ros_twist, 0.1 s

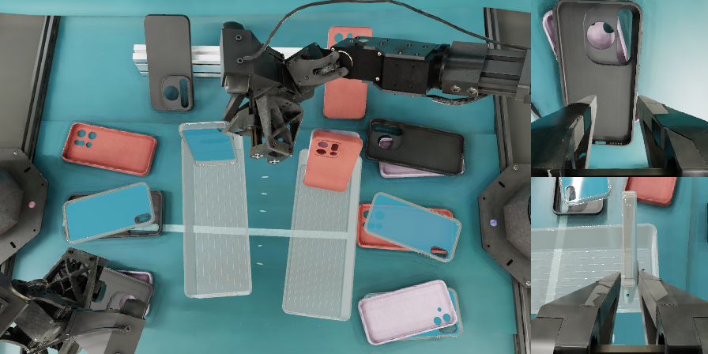R 98 41 174, -13 70 -70, 99 10 -8, 11. L -161 230 106, 1 -3 -100, -96 27 -2, 28. Camera -158 -31 790, 28 3 -96, 4 -100 -2

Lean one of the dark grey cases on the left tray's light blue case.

right_twist: {linear: {x: 0.004, y: 0.005, z: -0.011}, angular: {x: 0.00, y: 0.00, z: 0.00}}
right_gripper: {position: 0.000}
left_twist: {linear: {x: -0.023, y: -0.004, z: -0.019}, angular: {x: 0.09, y: 0.00, z: -0.07}}
left_gripper: {position: 0.029}
